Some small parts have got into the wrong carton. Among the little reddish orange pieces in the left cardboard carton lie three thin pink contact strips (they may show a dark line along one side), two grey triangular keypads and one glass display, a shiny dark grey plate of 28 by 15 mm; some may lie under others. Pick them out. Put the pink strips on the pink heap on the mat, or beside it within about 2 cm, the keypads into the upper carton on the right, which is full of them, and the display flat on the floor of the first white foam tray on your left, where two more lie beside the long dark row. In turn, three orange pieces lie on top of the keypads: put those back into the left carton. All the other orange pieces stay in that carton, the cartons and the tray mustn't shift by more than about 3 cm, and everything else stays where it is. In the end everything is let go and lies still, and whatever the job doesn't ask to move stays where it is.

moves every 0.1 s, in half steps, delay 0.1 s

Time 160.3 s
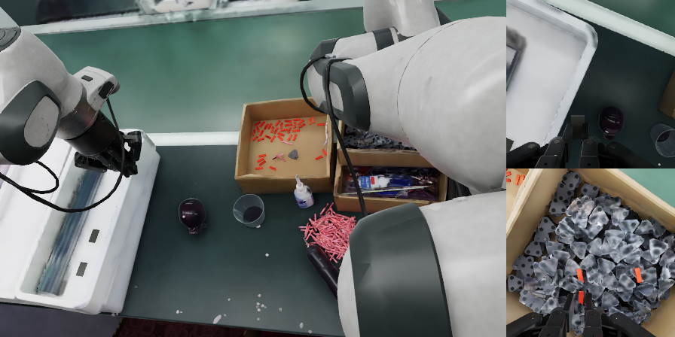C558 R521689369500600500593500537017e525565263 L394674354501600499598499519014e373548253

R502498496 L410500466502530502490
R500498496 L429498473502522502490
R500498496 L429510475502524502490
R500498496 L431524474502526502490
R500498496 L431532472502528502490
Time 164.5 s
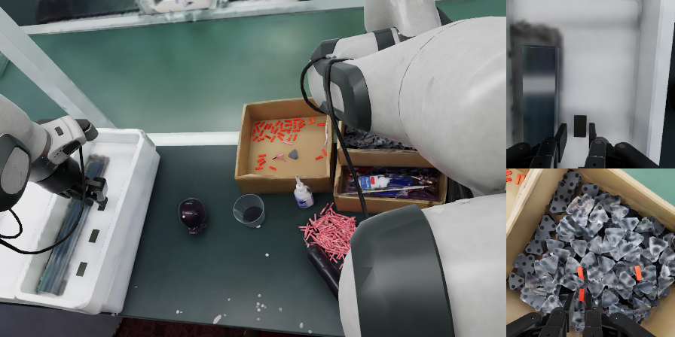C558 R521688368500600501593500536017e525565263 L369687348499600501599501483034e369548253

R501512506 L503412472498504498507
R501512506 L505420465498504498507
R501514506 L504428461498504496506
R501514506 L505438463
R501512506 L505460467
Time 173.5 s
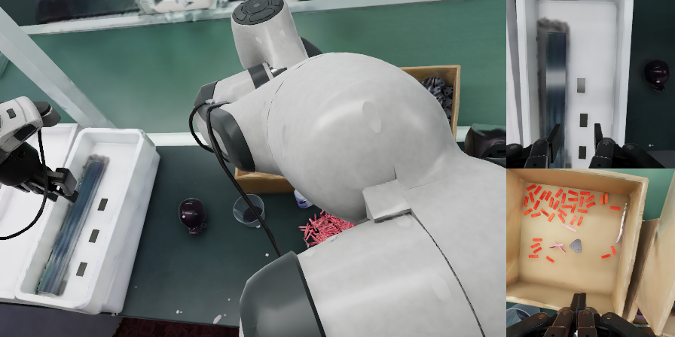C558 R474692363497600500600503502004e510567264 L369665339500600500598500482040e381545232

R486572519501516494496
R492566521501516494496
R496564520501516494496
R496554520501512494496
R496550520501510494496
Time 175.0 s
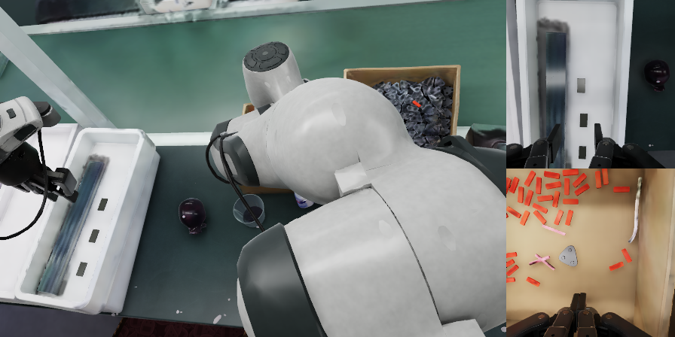C558 R472711364497600500600503491004e506577272 L369665339500600500598500482040e381545232

R496514516501504494496
R498512516501504494496
R497510512501502494514
R499508508499502494512
R502504504500500496511
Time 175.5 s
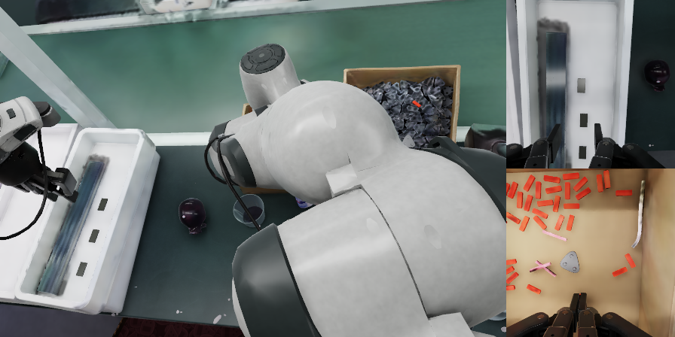C558 R471713366498600501599502489014e505579273 L369665339500600500598500482040e381545232

R506500501
R508498497
R506496495
R504496496
R502496496
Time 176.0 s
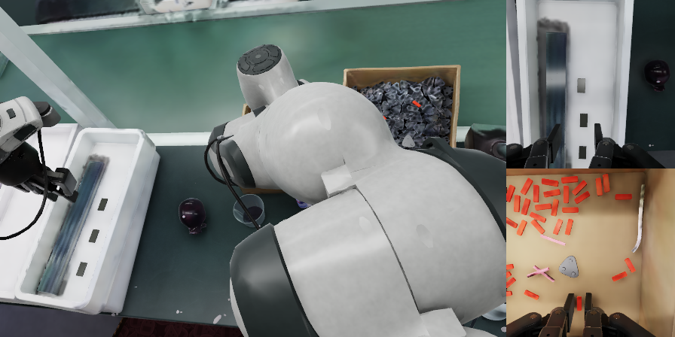C558 R471713366500600501599500489016e504580273 L369665339500600500598500482040e381545232

R500496496
R500496496
R500496496
R500496496
R500496496
R500496496
R500496496
R500496496
R500498496
R500498496
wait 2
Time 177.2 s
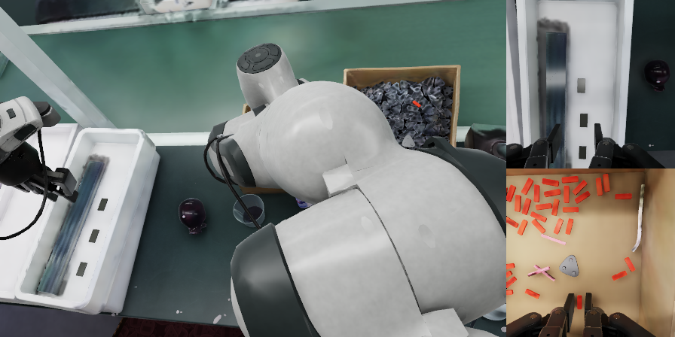C558 R471713366500600500599501489016e505580273 L369665339500600500598500482040e381545232

R502500496
R502500496
hold
hold
hold
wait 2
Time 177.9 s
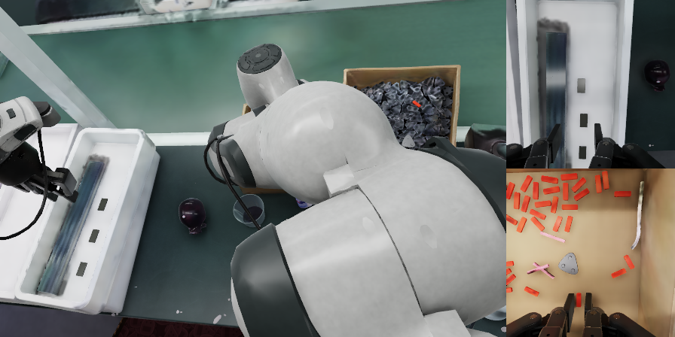C558 R471713365500600500599500489016e505579273 L369665339500600500598500482040e381545232

hold
R498490504500506500500
R497478506500510500500
R493474509500528500500
R489474511500542500500
R485480515500552500500
R482486518498558500500
R476492520498560500500
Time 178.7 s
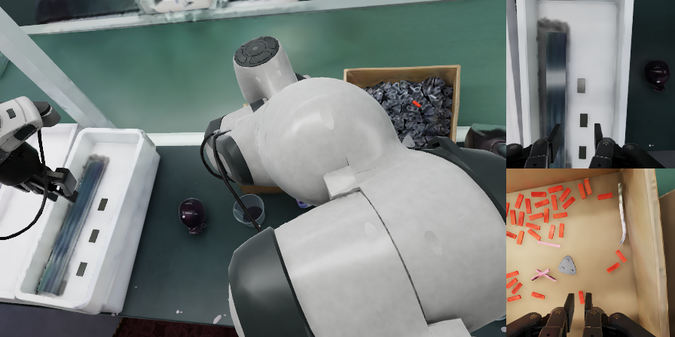C558 R471709367500600501595500467016e504578271 L369665339500600500598500482040e381545232

R472496525498560500500
R471500529498560500500
R471504531498560502500
R469510533498562502500
R469514535500562502500
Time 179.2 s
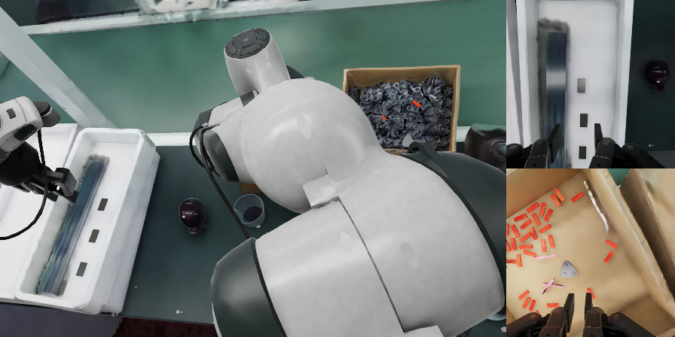C558 R469706369500600501577500436016e501578271 L369665339500600500598500482040e381545232

R469518537500562502500
R467520537498560502500
R467520535498560502500
R467522537498558500500
R471520531500544500500
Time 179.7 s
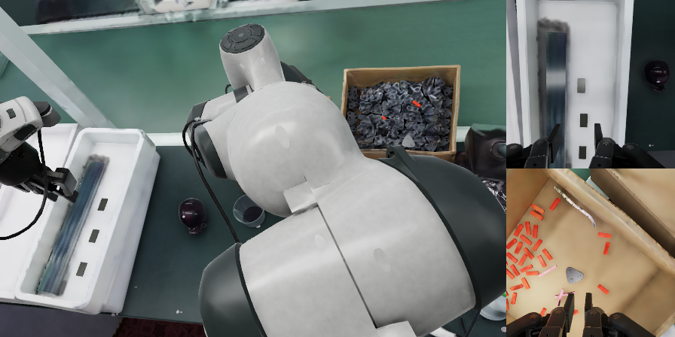C558 R466706372500600500549500413016e498581272 L369665339500600500598500482040e381545232

R471522531500540500500
R471524529500542502500
R474524527498538502500
R476526524498528502500
R478528522500518502500
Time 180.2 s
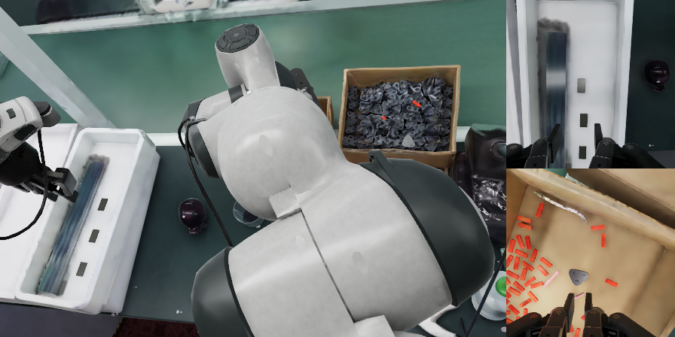C558 R465708374500600500528500404016e495584273 L369665339500600500598500482040e381545232

R480524520500512502500
R480520518500508500500
R480514518
R480512518
R480512518
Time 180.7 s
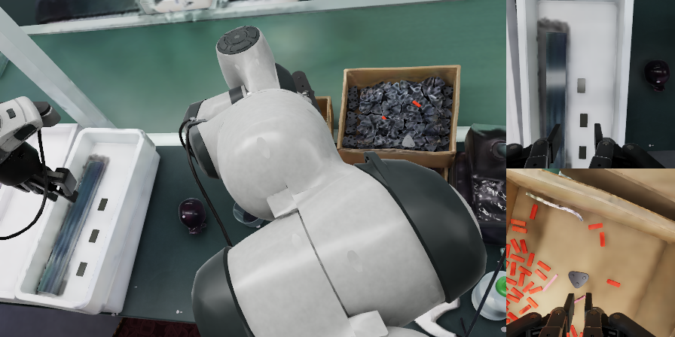C558 R464710374501600500525500403016e494586274 L369665339500600500598500482040e381545232

R481512516
R483512516
R487508513
R491502511
R497496506
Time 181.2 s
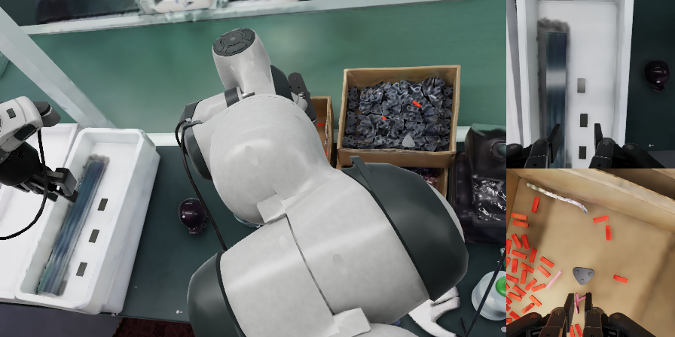C558 R462712376501600500523500403016e492588274 L369665339500600500598500482040e381545232

R502494504
R504494500
R504496498
R502498496
R501498494
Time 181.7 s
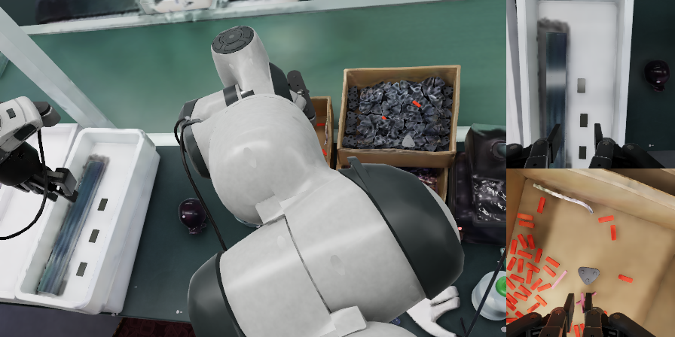C558 R462712377501600500523500403016e492589275 L369665339500600500598500482040e381545232

R501498494
R501498494
R501498494
R501498494
R502498496
R504502498
R506504501
R506506501
R504508502
R500510500
R498510500
R496510502
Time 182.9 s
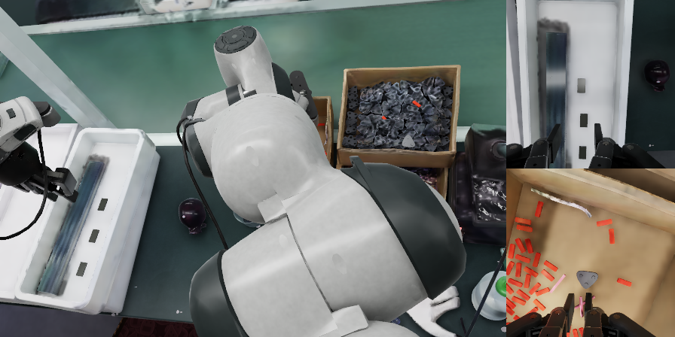C558 R463712376501600500523500403016e492590275 L369665339500600500598500482040e381545232

R496510502
R494510503
R494510503
R494510503
R496508504
R497506506502498502483
R499504508502498502483
R499502508502498502487
R499500508
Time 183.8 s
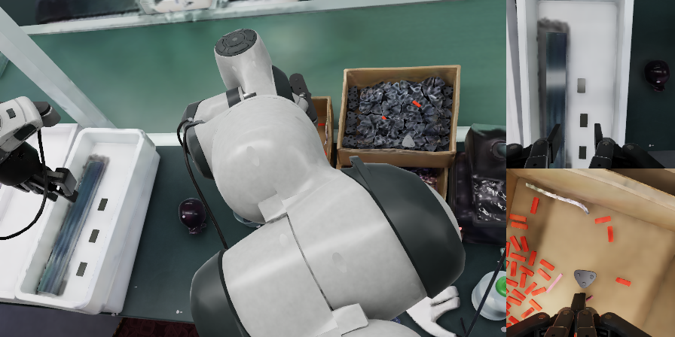C558 R463713376500600499523499403002e492590275 L369665339500600500598500482040e381545232

R499500506
R499500506
R498500504
hold
hold
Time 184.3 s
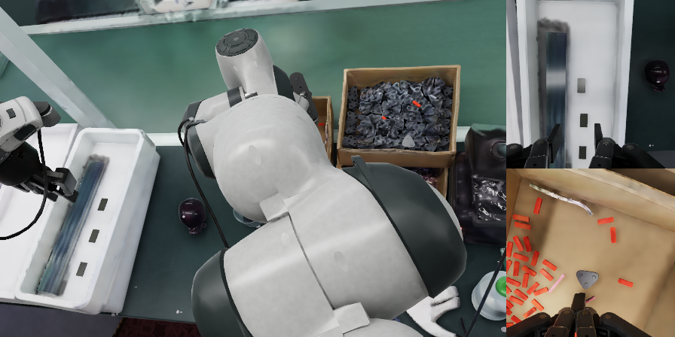C558 R462713377500600500524500403002e493590275 L369665339500600500598500482040e381545232

hold
R498492502
R500482500
R500462500
R500442496
R499414492
R499390484
R498370478
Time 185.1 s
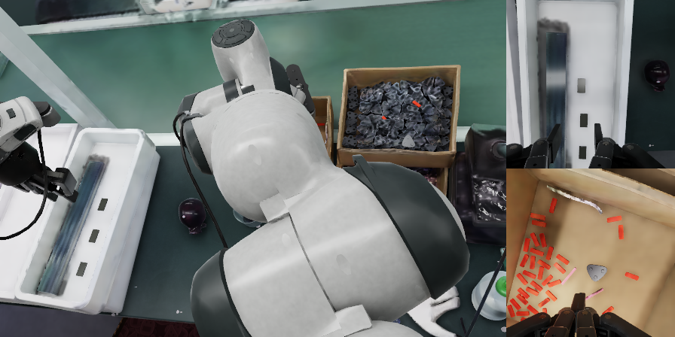C558 R461706379498600502524503403002e493587274 L369665339500600500598500482040e381545232

R496362474
R501396472495502494497
R505436471495502494497
R512472473495502492497
R516494474495502490497
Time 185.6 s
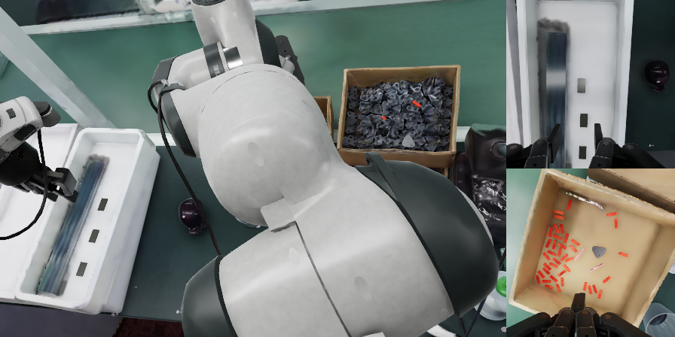C558 R458688379496600502524503403002e495580270 L369665339500600500598500482040e381545232

R516500476495502490497
R516498478497502492497
R514496483499504492497
R513494487499504494497
R509490489
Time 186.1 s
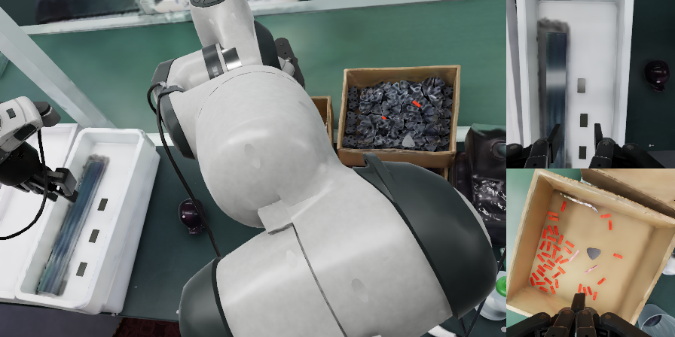C558 R459690377499600500524501403002e495580270 L369665339500600500598500482040e381545232

R505490491
R504490496
R502496498
hold
hold
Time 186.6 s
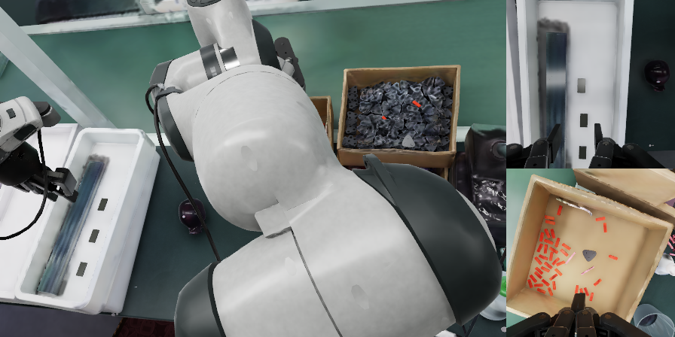C558 R460688376500600500523500403002e495578268 L369665339500600500598500482040e381545232

R498504502
R498502502
R498502502
R498502502
R498502504
R498502504
R498502502
R500480500500496500497
R502460496
R519438466500490500497
R536422436500486500497
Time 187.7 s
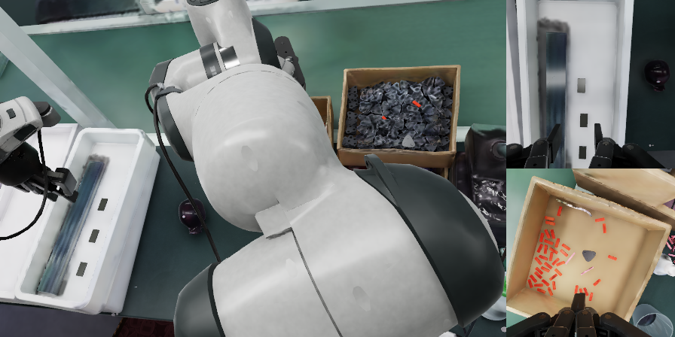C558 R461685376500600501524501403002e496576266 L369665339500600500598500482040e381545232

R548430411498484500497
R554444394498484500497
R556460390498484502497
R546476411500486502497
R544486413502486502498
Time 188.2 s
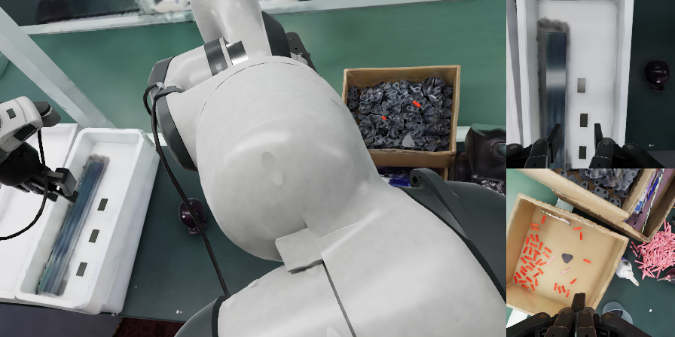C558 R469676362500600499530499405002e501564256 L369665339500600500598500482040e381545232

R546490415504484502497
R552492409504484502497
R543490424504486502497
R543496424502486502497
R545502421504486502497
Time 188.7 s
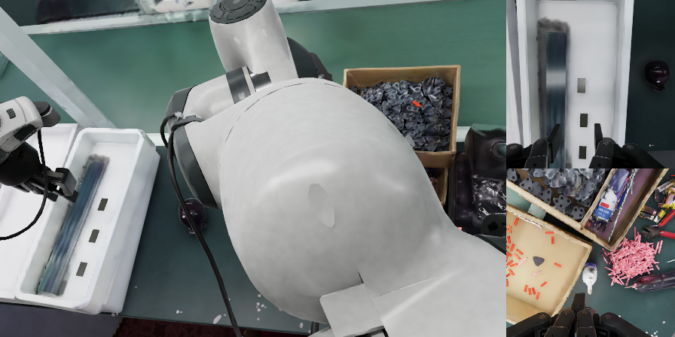C558 R476675348501600499535498406002e507555246 L369665339500600500598500482040e381545232

R548508417504484502497
R540508432504486502497
R538520434504486504498
R536534438504486504498
R540548436504486504497
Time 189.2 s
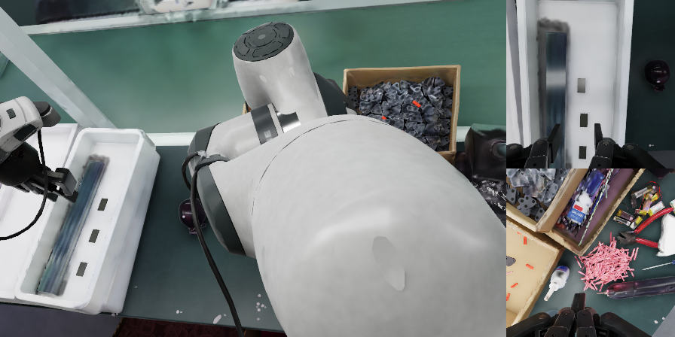C558 R483679335501600499541499409002e511551239 L369665339500600500598500482040e381545232

R536540450504488502497
R531550463504488502498
R526558473504486502497
R524572478504486502498
R519558488502488502497
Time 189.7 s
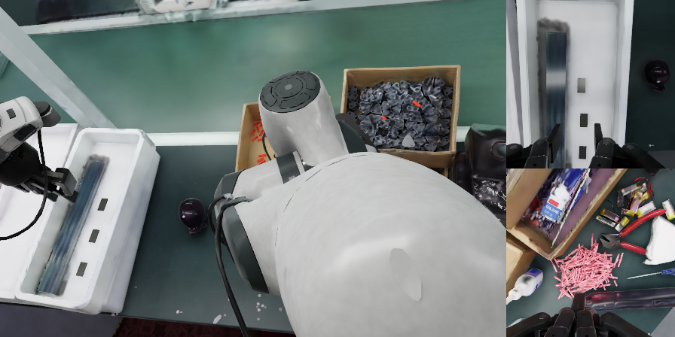C558 R488690326501600499547499411002e512550238 L369665339500600500598500482040e381545232

R514564497502490502497
R507562507502490504497
R503562510502490504497
R501554512502492504498
R499548512501494506497
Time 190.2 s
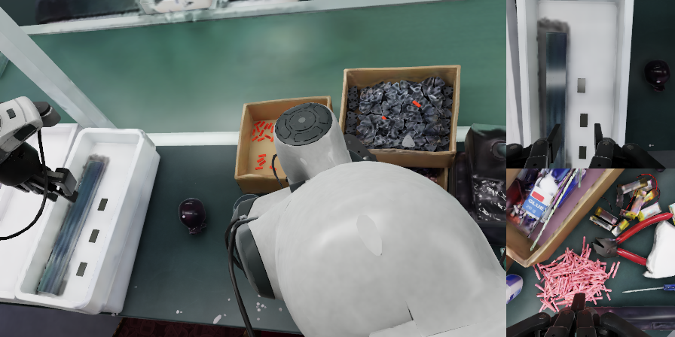C558 R490701324502600500551499414002e510553242 L369665339500600500598500482040e381545232

R497540512501496506497
R497534514503496506498
R498530516503496506497
R498528516
R497522514
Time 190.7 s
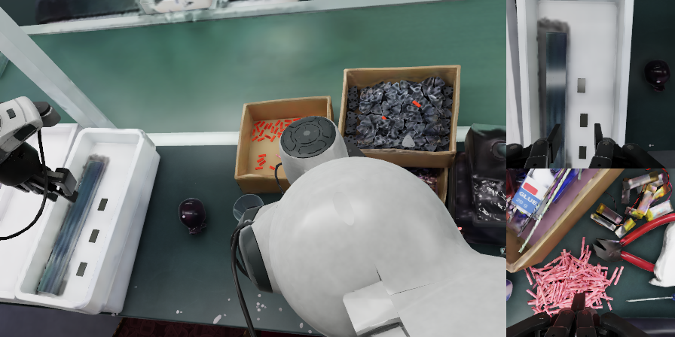C558 R490706324502600500553499415002e508555246 L369665339500600500598500482040e381545232

R498522516
R498522516
R496522516
R498518516
R498514516
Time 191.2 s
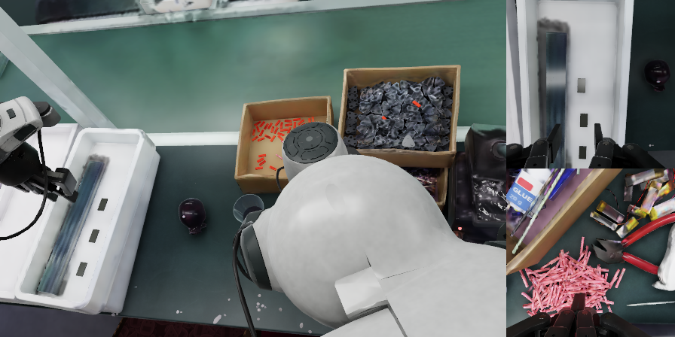C558 R490709323501600500553499415002e507556248 L369665339500600500598500482040e381545232

R498510518
R498506518
R496506518502500504514
R498506516500500502512
R497506512500500502510
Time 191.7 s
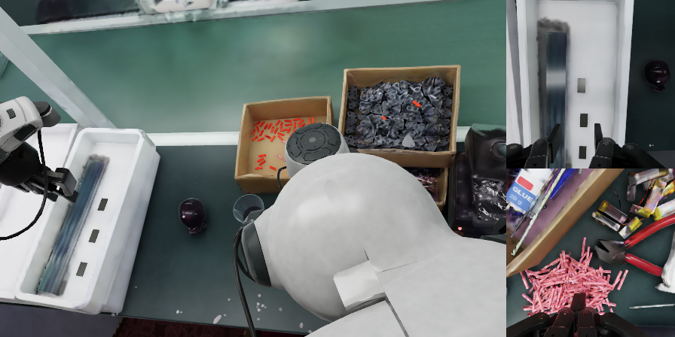C558 R490710325500600500553500415013e507557249 L369665339500600500598500482040e381545232

R497504508
R498502504
hold
hold
hold
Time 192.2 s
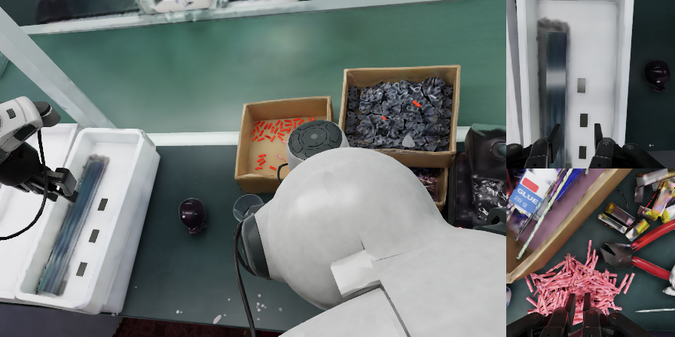C558 R489710326499600500553501415014e507557249 L369665339500600500598500482040e381545232

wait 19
R502500496
R502500496
R502480496500500500508
R502460498500498500508
R500424500500496500505
R500394502500494498500
R499368514500492498506
R496354524500492496506
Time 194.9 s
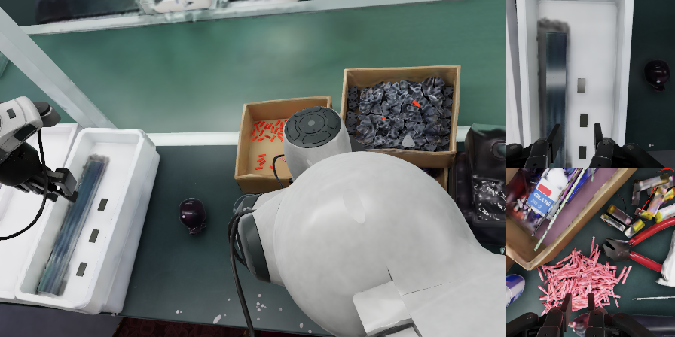C558 R488698327498600500555501417023e510553243 L369665339500600500598500482040e381545232

R485360554500492496505
R475372579500492496500
R471412593499492494507
R469448601499492492507
R470476605499492492507
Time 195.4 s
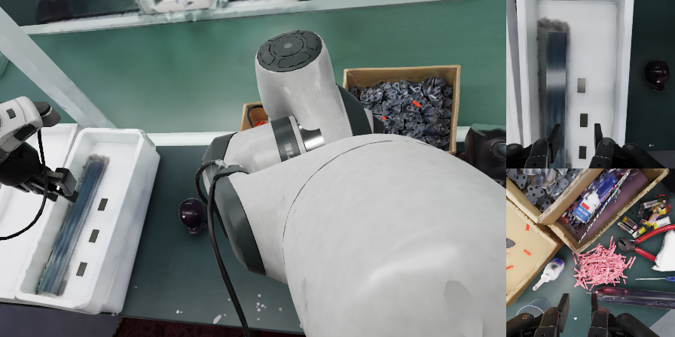C558 R483673337496600502558504419035e514550236 L369665339500600500598500482040e381545232

R480502584497492492500
R478516588497492492500
R473524595495492492500
R466524608497490492500
R470522591497492494500
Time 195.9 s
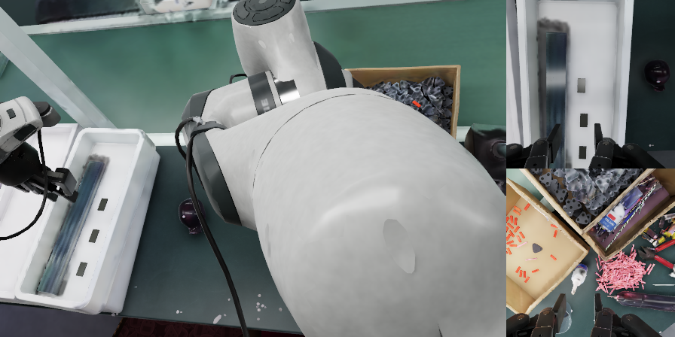C558 R479671349498600502561503420035e510554243 L369665339500600500598500482040e381545232

R468536591497492494500
R469546593496492496500
R465554602496492496500
R472548583496492498500
R473564577496492498500
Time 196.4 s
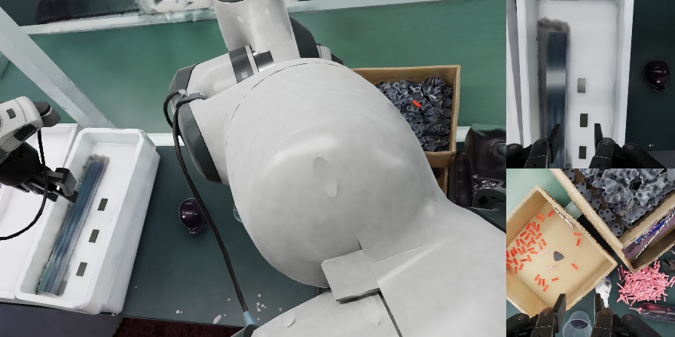C558 R474675362500600502563502423035e505561254 L369665339500600500598500482040e381545232

R475578571496492500500
R473590573496492500500
R478576560498494500500
R481586554
R482594548500494502500
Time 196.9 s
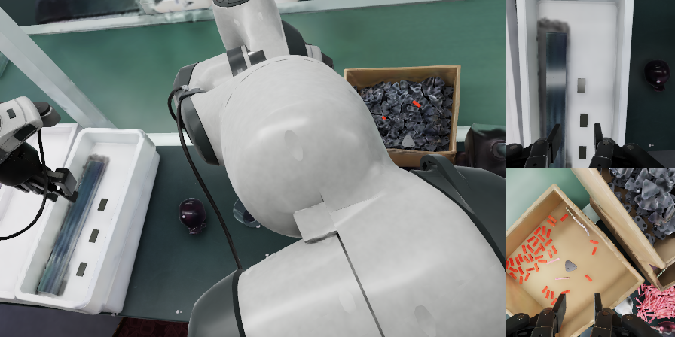C558 R472686370501600500566499425035e501570264 L369665339500600500598500482040e381545232

R482596544500492502500
R484598540500492502500
R485592536500494504500
R487582531502494504500
R489566529502496504500
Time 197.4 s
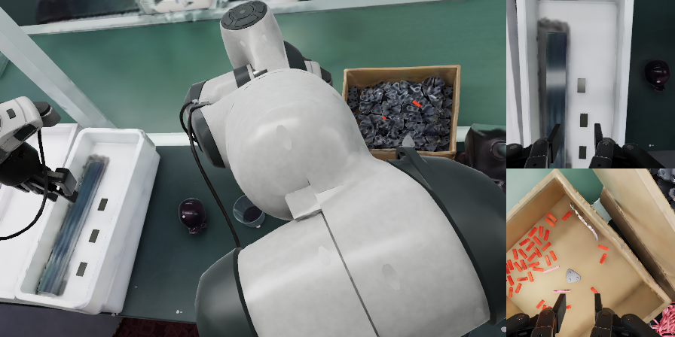C558 R471700372501600500568499426035e499577270 L369665339500600500598500482040e381545232

R490556527
R490548525
R490544523
R490544521500496502500
R490544521
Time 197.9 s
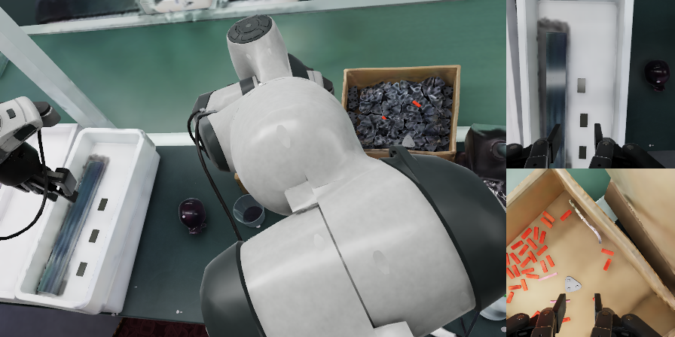C558 R471706373501600500568499427035e498581272 L369665339500600500598500482040e381545232

R490544521
R490544521
R490540521
R490534521
R492528521
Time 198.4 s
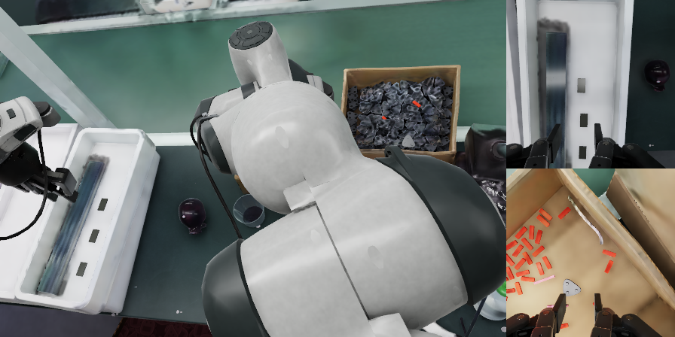C558 R471709373501600499568498427035e498583273 L369665339500600500598500482040e381545232

R492524521
R492524521
R492522519
R495518513
R497510508
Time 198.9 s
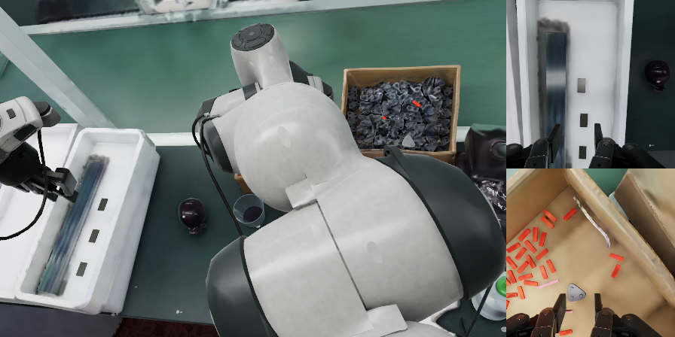C558 R470712375500600500569500428035e498585275 L369665339500600500598500482040e381545232

R498502502
R498496500
R500494498
R500494496
R501496494
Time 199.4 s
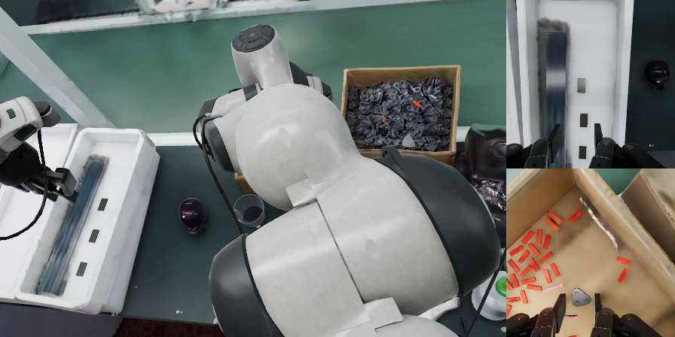C558 R469712376500600500569500428035e498587276 L369665339500600500598500482040e381545232

R501496494
R501496494
R501496494
R501496494
R501496494
R501500494
R501504492
R501508492
R501510492
R501512494
R502514496
R502514498
R500516498
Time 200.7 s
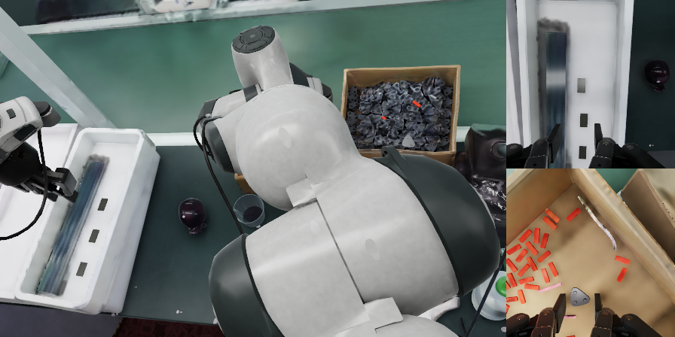C558 R469713375500600499569500428035e498587276 L369665339500600500598500482040e381545232

R500516500
R500516502
R500514502
R500514504
R500512504
R500512504
R500512504
R499508506
R499506506
R499504506
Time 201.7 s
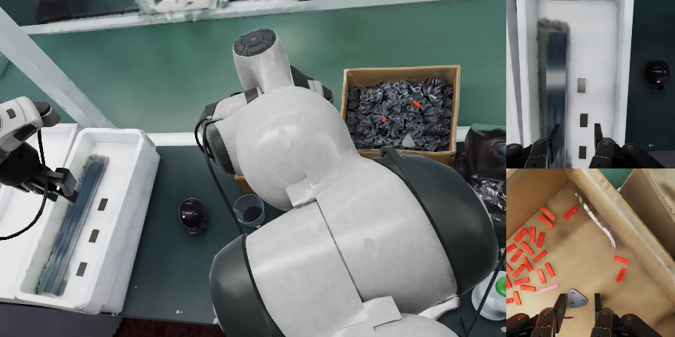C558 R470714375500600500569500428035e497588276 L369665339500600500598500482040e381545232

R500504504
R500504504
R500504504
R500504502
R500504502
R500504502
R500504502
R500504502
R500504502
R500504502
R500502502
R500500502
R500500502502500500464
R500500502502500500464
R500500500500500500468
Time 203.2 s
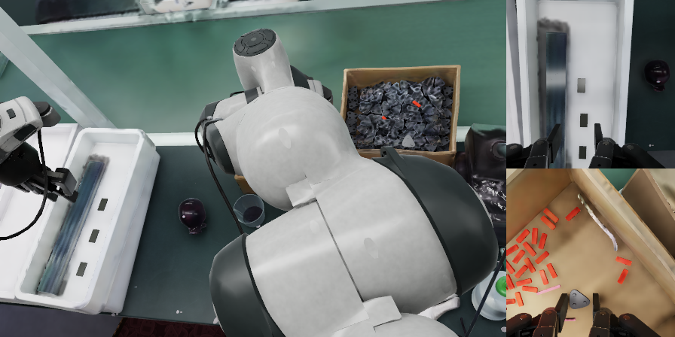C558 R470714376500600500569500428022e497588276 L369665339500600500598500482040e381545232

R500502498500500500478
R500498496500500500479
R500498496500500500479
R500498496500500500479
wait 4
R500488496
R500480496
R500458496
R500438496
R497404492
R497378486
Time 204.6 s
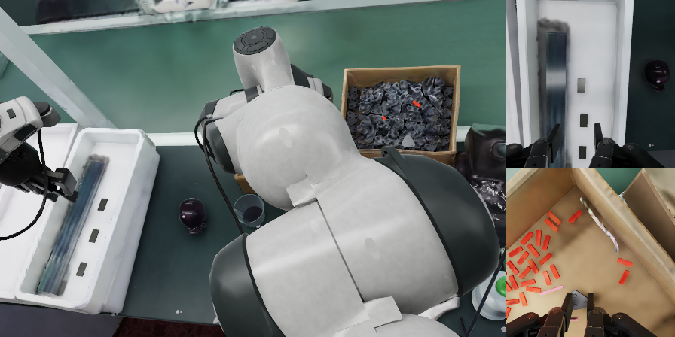C558 R469711377499600502569502428020e498586275 L369665339500600500598500482040e381545232

R494356476
R493348467
R499382464494500497490
R505422463494500497490
R511458465493500495490
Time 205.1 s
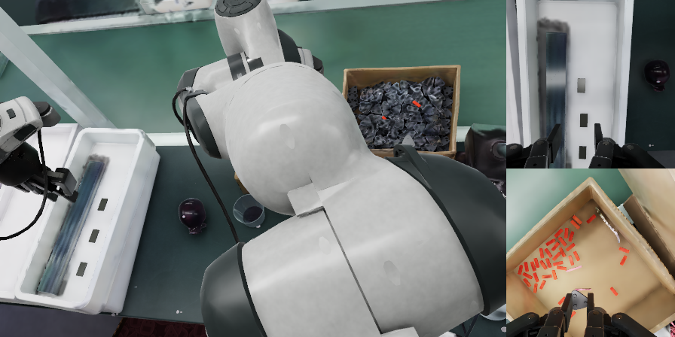C558 R466691378497600503570504428020e499579271 L369665339500600500598500482040e381545232

R515480466495502494490
R513484471495502494490
R513482473495502494490
R512478479497502494490
R510478483
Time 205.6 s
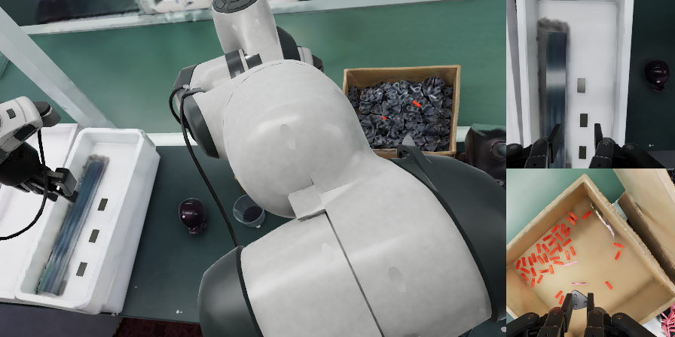C558 R467691375498600501570502428020e500576269 L369665339500600500598500482040e381545232

R509484489
R506492495
R504500500
R502506504
R500508504
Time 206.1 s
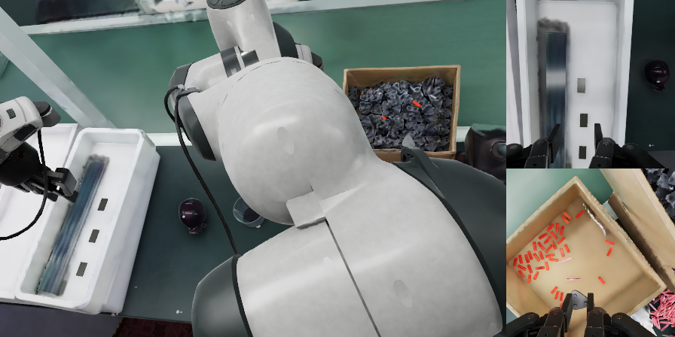C558 R468688373500600500569500428020e500574267 L369665339500600500598500482040e381545232

R499506506
R499504506
R497504506
R497504506
R497504506
R497504508
R497504508
R497502508
R497502508
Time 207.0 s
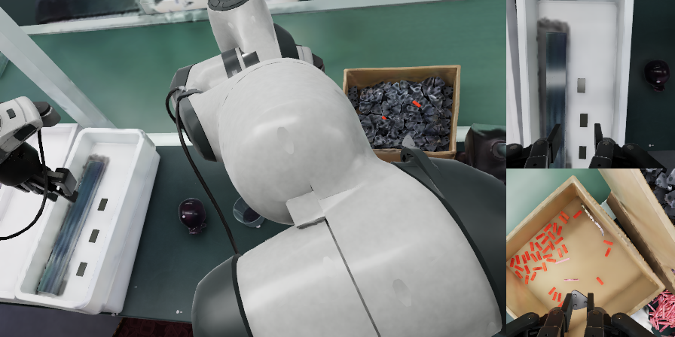C558 R468689373500600500569500428020e500574267 L369665339500600500598500482040e381545232

R497500508
R499500506
R498500504
hold
hold
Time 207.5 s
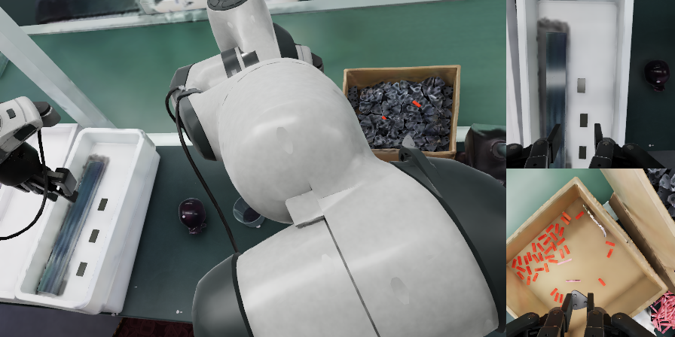C558 R468689374500600501569500428020e500574267 L369665339500600500598500482040e381545232

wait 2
R502478500500496500490
R504458500500490500490
R530430497498484500490
R555408489496476500490
R584414480496474500490
R602428476496474500490
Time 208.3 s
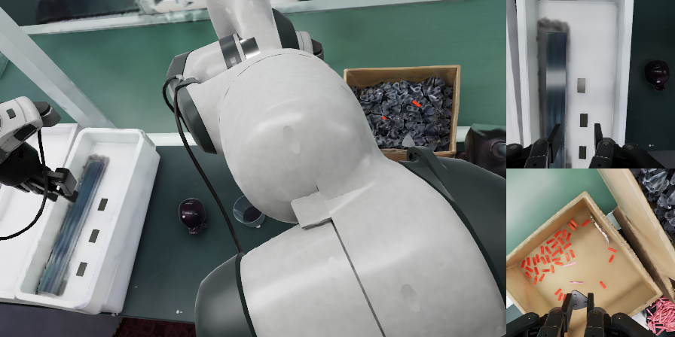C558 R472680377501600502574501433020e502572266 L369665339500600500598500482040e381545232

R610448470494476501490
R583470462494480501490
R579484460494480501490
R580492458494478501490
R591494459496476500490
